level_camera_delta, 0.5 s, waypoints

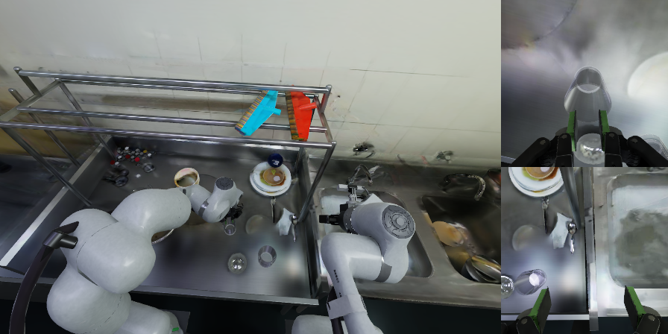R 327 698 369, 2 88 48, 100 0 -6, 87. L -96 970 506, -2 100 7, 97 1 23, 29. Camera 1096, 1 74 67, 100 -2 0

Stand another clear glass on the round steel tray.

R500500500500500500501 L532513509502500501499
